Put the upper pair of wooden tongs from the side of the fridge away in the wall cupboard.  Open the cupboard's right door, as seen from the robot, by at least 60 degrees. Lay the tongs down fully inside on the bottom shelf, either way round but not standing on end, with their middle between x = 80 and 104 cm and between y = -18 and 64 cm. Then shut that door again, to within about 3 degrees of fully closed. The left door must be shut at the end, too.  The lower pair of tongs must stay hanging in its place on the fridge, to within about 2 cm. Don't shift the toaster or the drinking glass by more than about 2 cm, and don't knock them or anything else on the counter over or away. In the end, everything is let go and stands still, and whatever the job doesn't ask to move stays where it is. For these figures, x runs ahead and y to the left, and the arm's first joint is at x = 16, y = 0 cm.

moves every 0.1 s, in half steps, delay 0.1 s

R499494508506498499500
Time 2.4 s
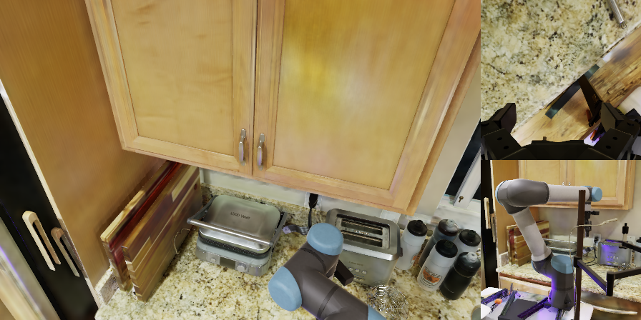C538 R540727377497600499548500412085

R496488518513494495500
R489472541531488492500
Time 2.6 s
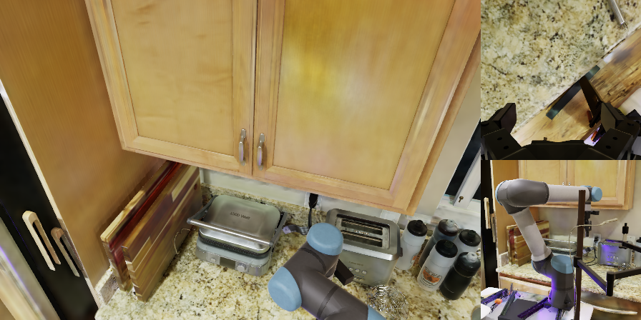C538 R540727378498600501549502413085

R485460557544482487500
R479446576560476483500
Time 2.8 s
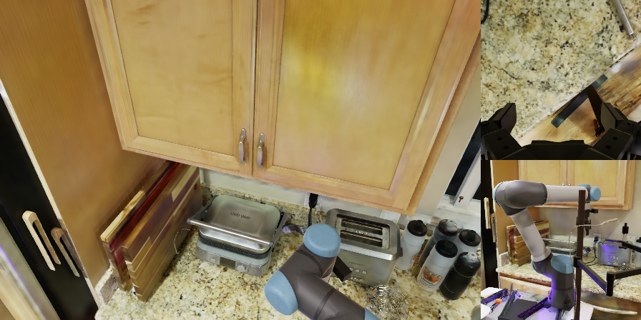C538 R539724382501599511553509416085

R478438586569474480500
R473432594573472480500
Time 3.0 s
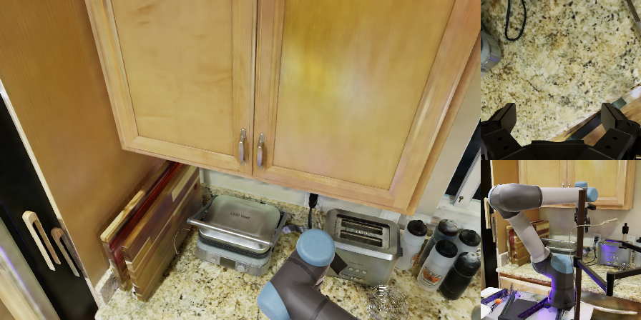C538 R537717392506593537562526426085

R473430592573472480500
R472430587573472480500
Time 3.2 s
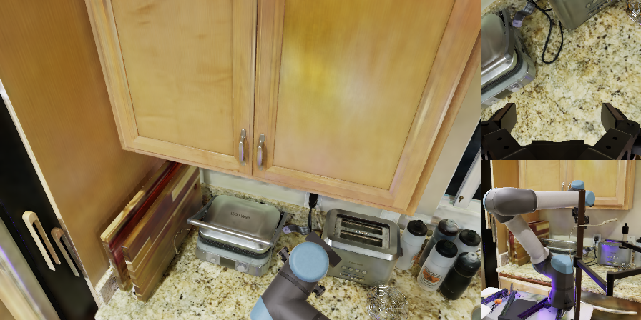C538 R534709400507581558570537440085

R472428581573472478500
R472430571569472480500
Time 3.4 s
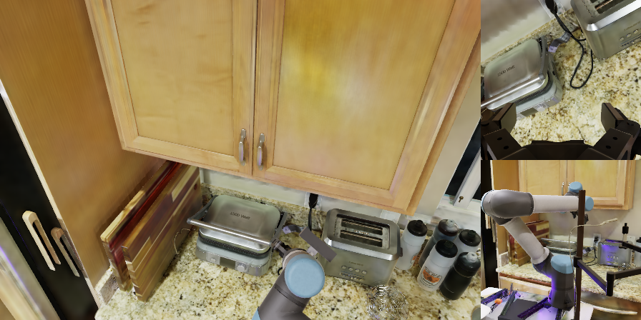C538 R532704406507568573576544452085

R471432563565474481500
R472440551558476485500
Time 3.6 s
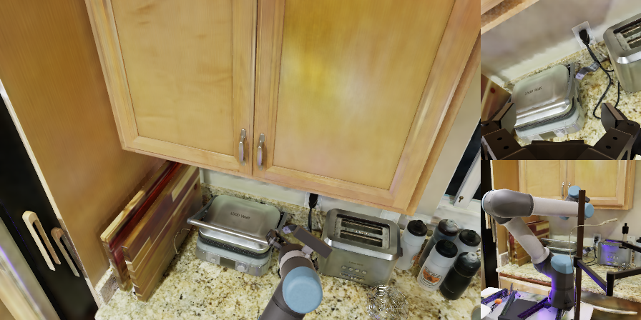C538 R530697413504550587583547470085

R473444545554480486500
R476448535548482487500
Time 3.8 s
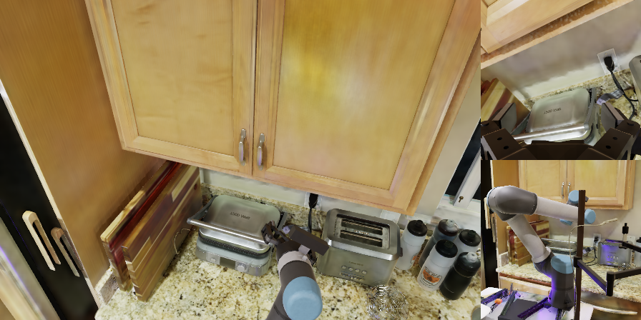C538 R526689419498528596588546489085

R476450533546482489500
R474450529544482489500
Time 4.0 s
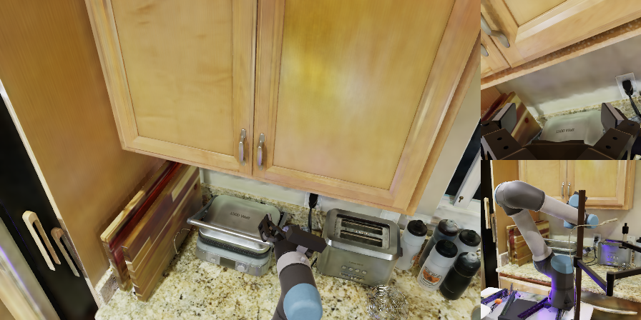C538 R524683422493514599590543500085

R473450527546482489500
R471444525548480487500
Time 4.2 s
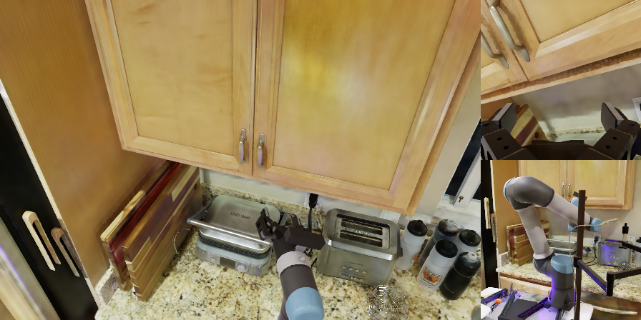C538 R522680424489503599591539509085

R469440525548480485500
R465430528554478484500
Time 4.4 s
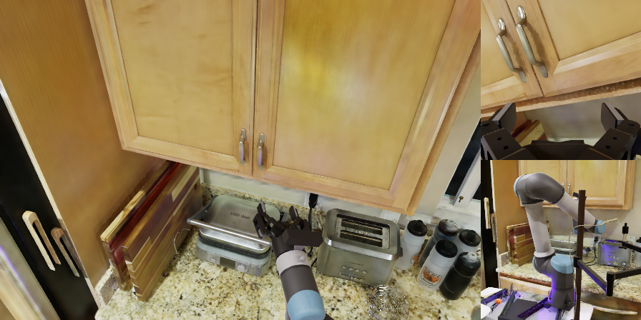C538 R519673427481484597592531523085

R460424530560476483500
R461426528560476485500
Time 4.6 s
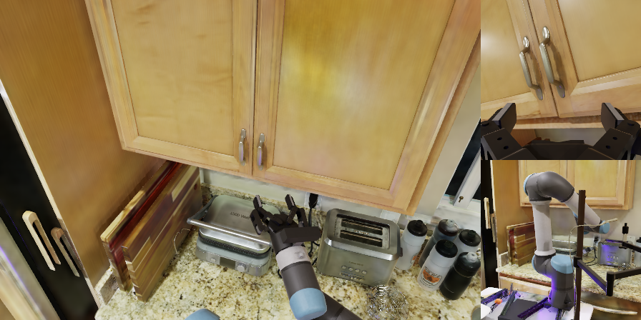C538 R516665429473467590592520535085

R463432524554478486500
R474452517537484490500
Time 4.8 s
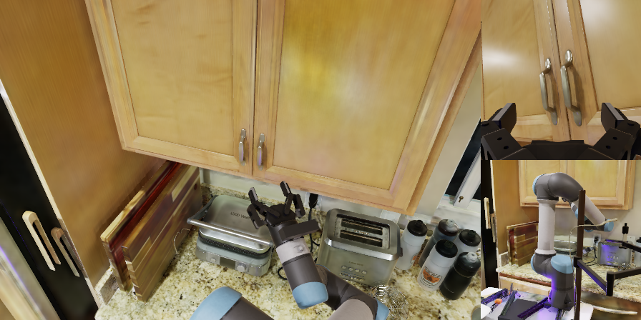C538 R513660431467456583590510542085

R484468514525488493500
R493488507510494497500
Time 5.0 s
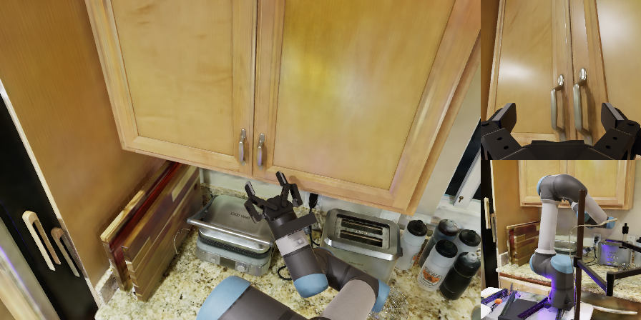C538 R511655432461447576588502547085

R498496504
hold
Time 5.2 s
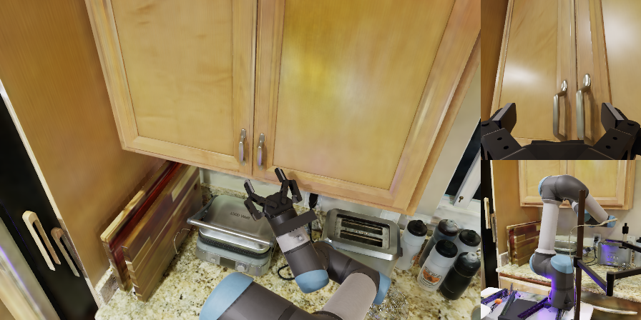C538 R510654433459445573587499549085

hold
hold
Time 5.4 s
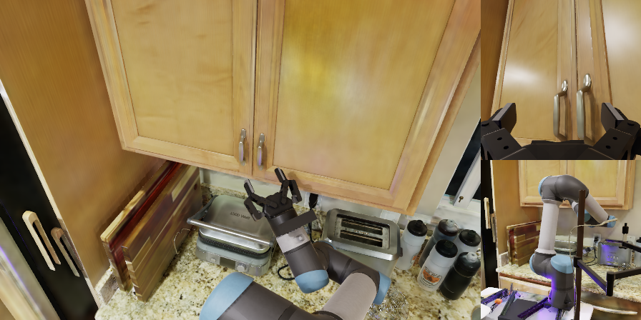C538 R510654433459445573587499549085

hold
R495498511
R488494519500500502500
R474484537504500502500
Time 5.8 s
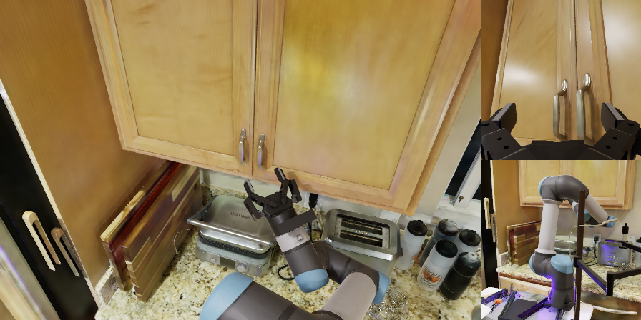C538 R510654434459445573587500549085

R466480548505500505500
R468482549
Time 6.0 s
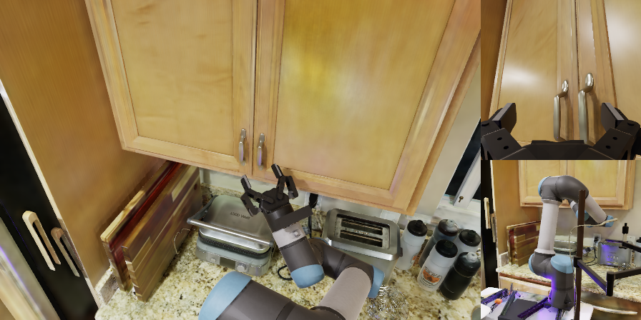C538 R506652438460443572587500549085

R477488540
R485492528
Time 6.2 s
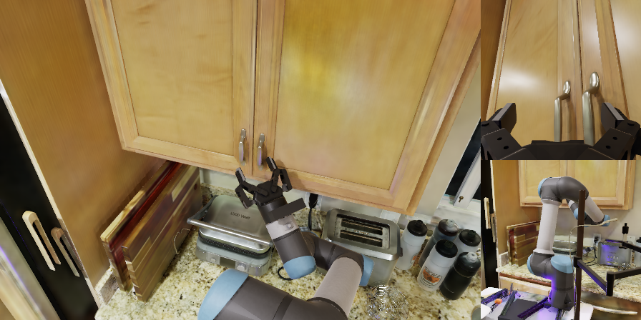C538 R504651442460443572587500549085

R485494524
R490498513
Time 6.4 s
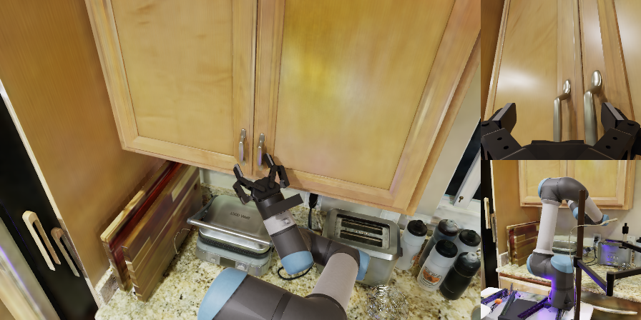C538 R503650444460443572587500549085

R491500505
R493500489
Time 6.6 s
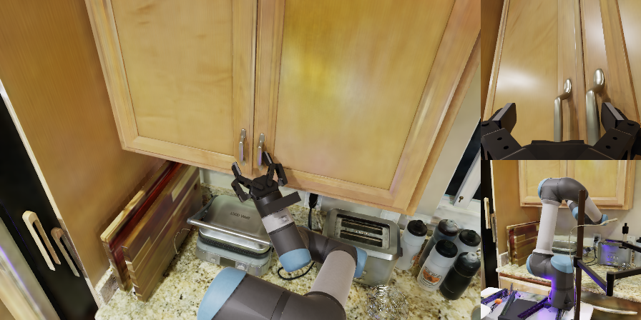C538 R502650445460443572587500549085

R491500477502496500500
R488500444504490500500
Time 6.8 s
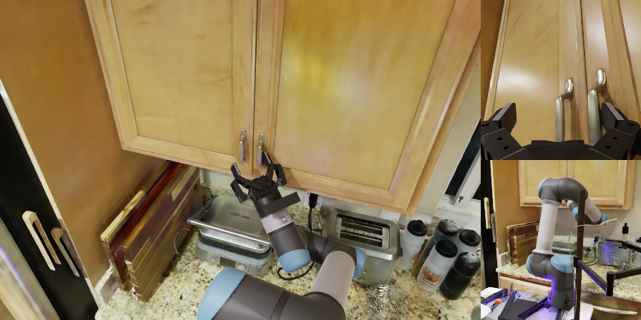C538 R501650444460443571587500549085

R487500420506484503500
R488500398506482503500
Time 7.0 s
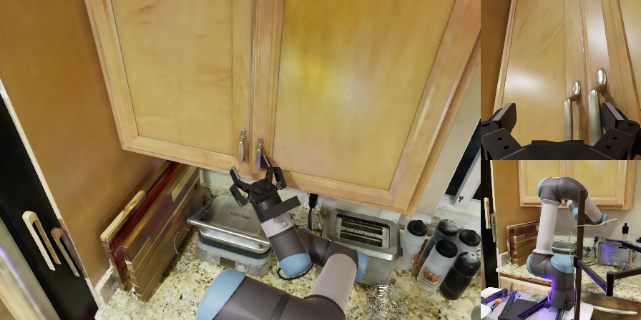C538 R500650437457441568585500553085

R490498392505480505500
R497498387506480503500
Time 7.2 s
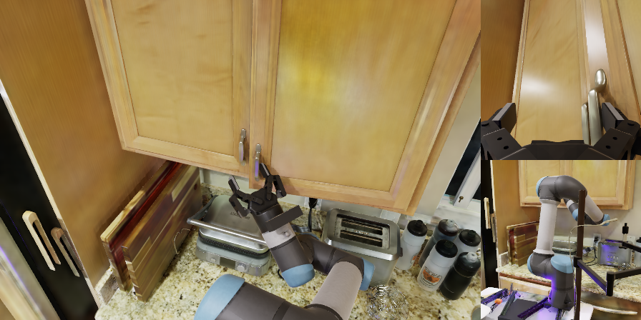C538 R499650430454440565582500557085

R501498385505480505500
R507500386504480502500
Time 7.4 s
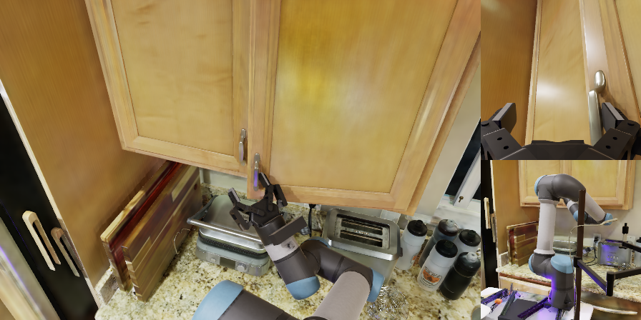C538 R499650417450437560577500564085

R511500389504480504500
R519500389504480504500
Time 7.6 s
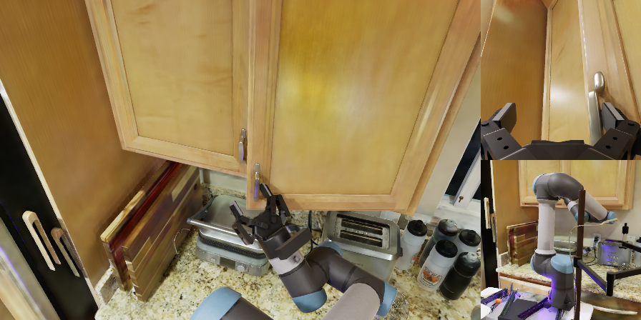C538 R500650406447436556572500569085

R523500390505480505500
R526500396505480505500
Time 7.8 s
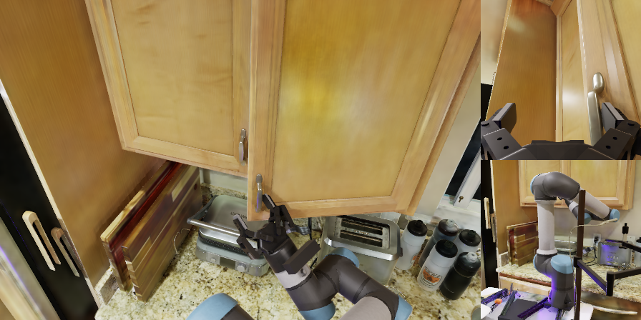C538 R502650399445435552569500572085

R527500405504482504500
R520500430502486504500
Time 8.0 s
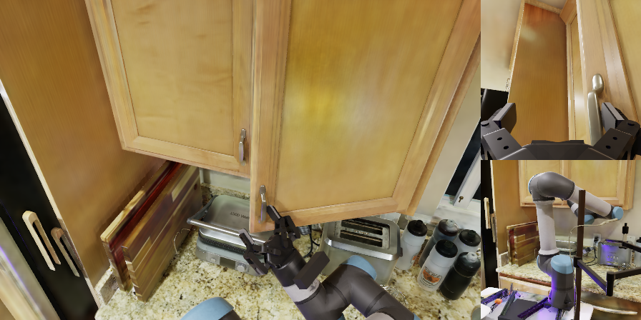C538 R505650389443433548564500577085

R513500453502492502500
R506500481
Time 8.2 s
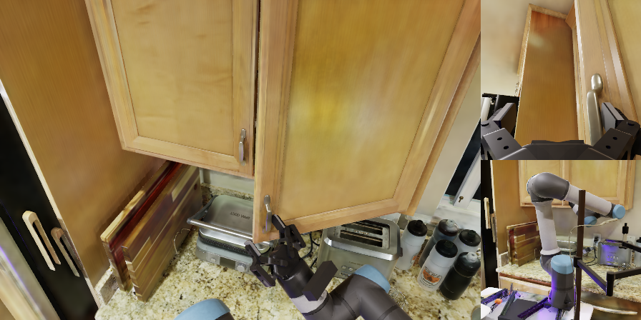C538 R507650383442432545561500579085

R503500490
hold
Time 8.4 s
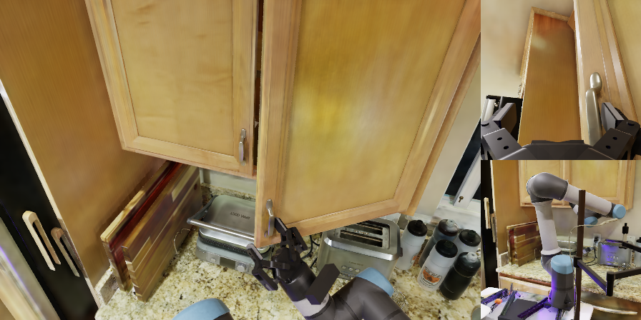C538 R507650382442432544560500580085

hold
hold
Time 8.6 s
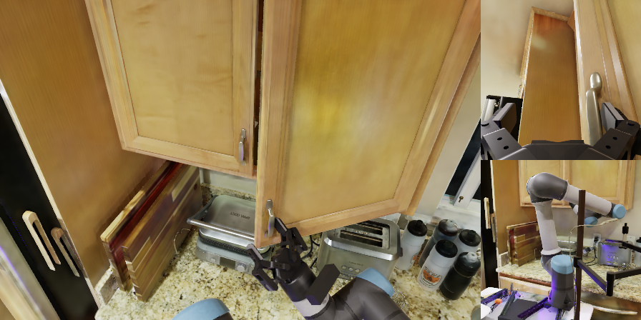C538 R507650381442432544560500580085

hold
R507506493
R518512484502502500500
R519534472505518505495
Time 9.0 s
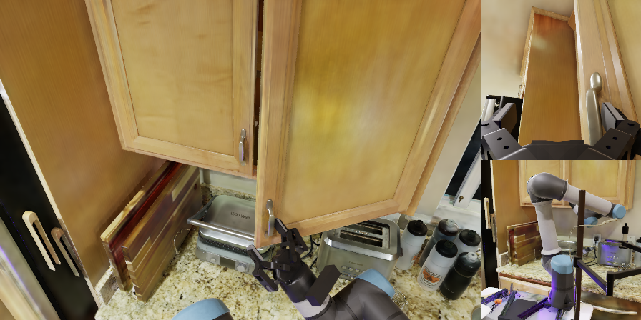C538 R508651380442432544561500580085

R514552465509534507495
R485562476511552509487
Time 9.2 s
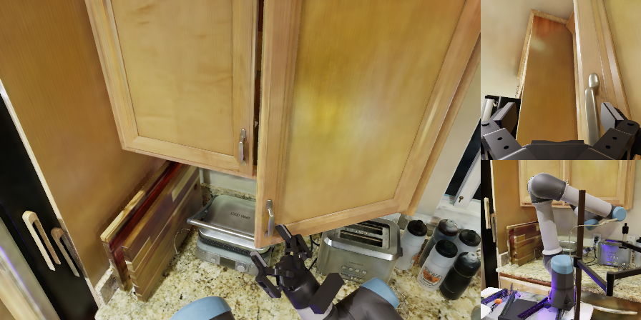C538 R510655377448429548568500573080

R463560488513560510492
R454548501513554510488
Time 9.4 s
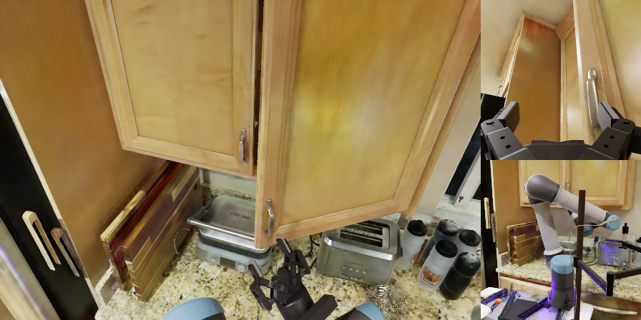C538 R508660376456426552577499564075

R461538504511544505495
R469526510508534503491
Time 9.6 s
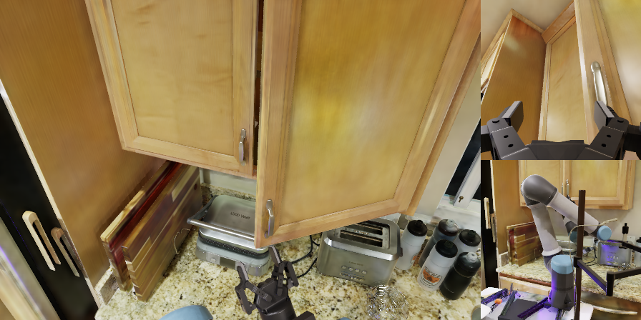C538 R504664376468423555587499549069

R471524511508532503500
R472522517507528505492
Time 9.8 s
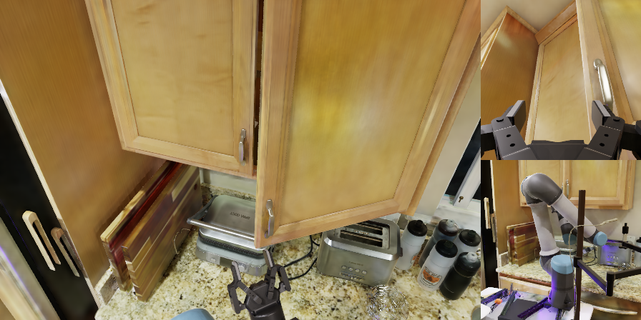C538 R501667377476421556593499537062

R472522519507528505500
R469522527508530503492
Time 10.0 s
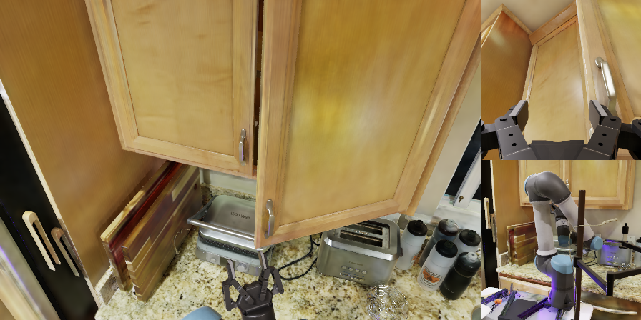C538 R499668378481419556595499530060

R465520528508532501500
R463522540510538501491
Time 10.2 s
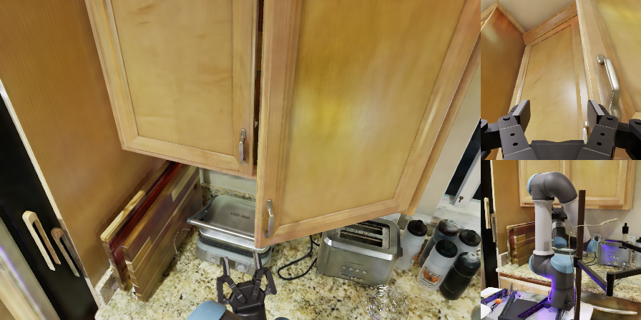C538 R495671381489417555598499518054

R462522550510542501495
R469522577512550501490
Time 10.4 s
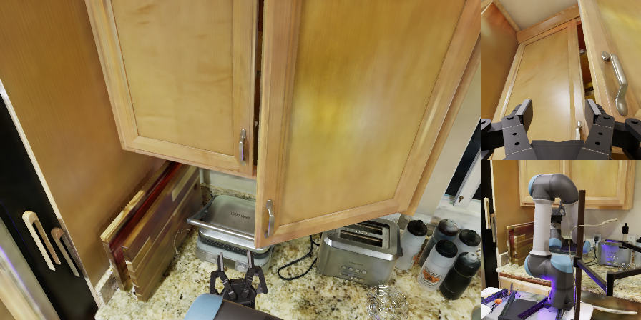C538 R492673385497415553600499505049

R473518595514556500495
R499512613514560498492
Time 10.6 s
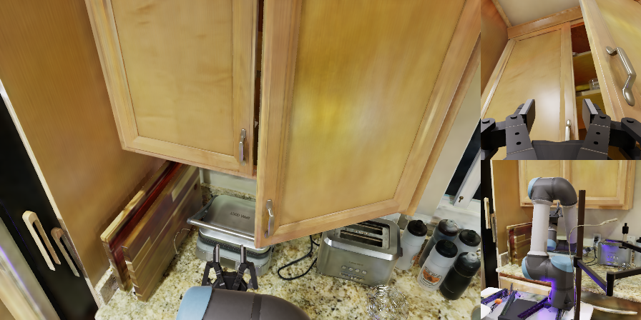C538 R490674393506413549599499487043

R519506615514560498500
R560496592513552495500
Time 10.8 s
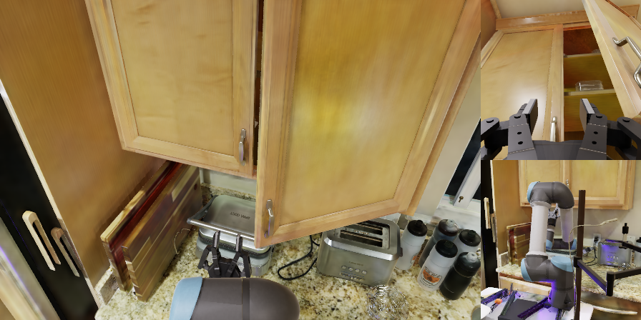C538 R490675401512411544596500473042

R581490566511546495500
R592488527507534495500
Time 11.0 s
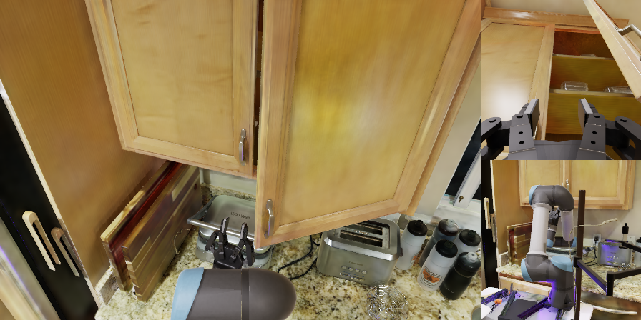C538 R498674410519409537589500454040

R580488505504528496500
R559492477502516498500
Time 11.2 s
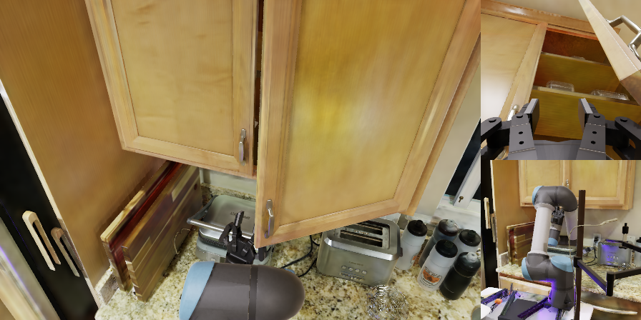C538 R506673411521408533584500446040

R543494463502510498500
R533496445502506498500
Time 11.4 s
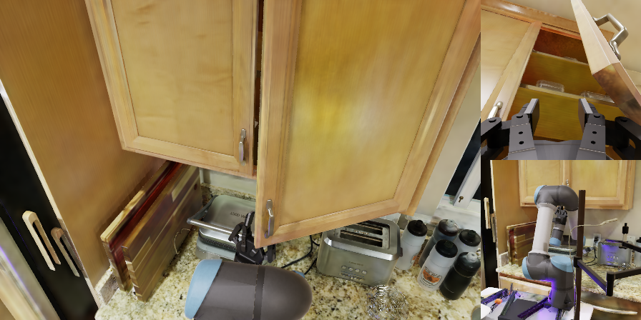C538 R510673408522408532582500443040

R534496435502506498500
R538496418502506498500
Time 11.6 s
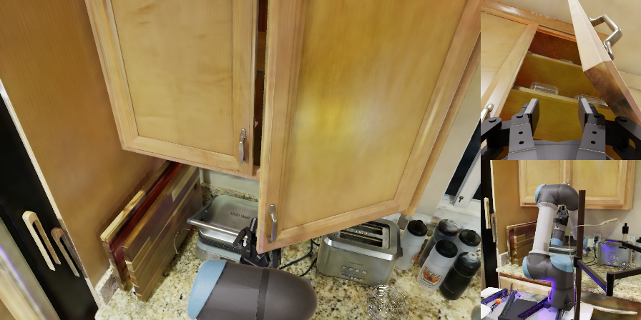C538 R513672404522408531581500441040

R539496408504506498500
R546496401504510498500
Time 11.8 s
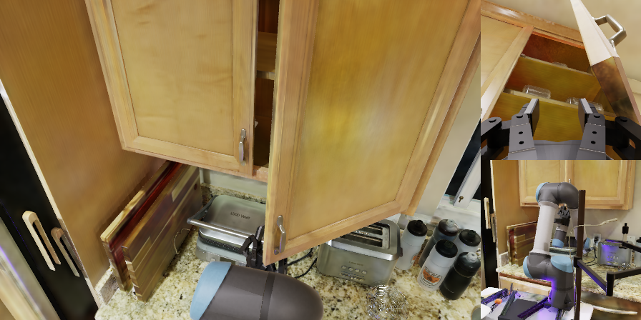C538 R516672396522407530580500440040

R548498401502512498500
R558498402502514496500
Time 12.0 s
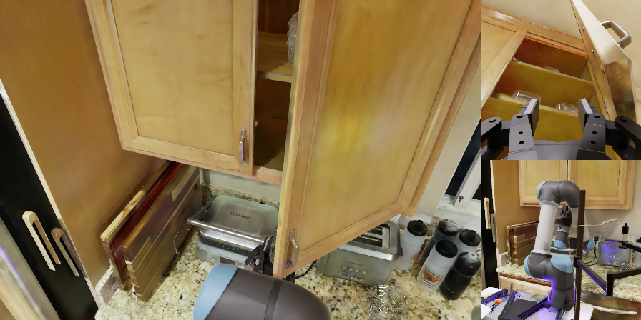C538 R521672387523407528578500437040

R559498404502514496500
R567498411502518496500
